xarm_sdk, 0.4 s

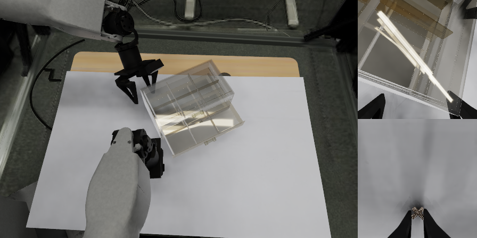R 526 -93 18, 13 -6 -99, 47 88 1, 14. L 595 109 52, -10 -67 -73, -89 -27 37, 71. Camera 508 -273 726, 19 35 -92, 86 -50 -2
right.set_servo_cartesian([526.4, -93.3, 17.7, 179.6, 8.5, 151.6])
right.set_gripper_position(132)
left.set_servo_cartesian([594.8, 109.3, 51.7, 153.1, -34.8, -56.8])
left.set_gripper_position(670)

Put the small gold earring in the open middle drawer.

right.set_servo_cartesian([522.1, -91.5, 50.3, 179.9, 7.8, 152.3])
right.set_gripper_position(0)
left.set_servo_cartesian([594.9, 109.5, 51.5, 153.1, -34.7, -56.8])
left.set_gripper_position(673)
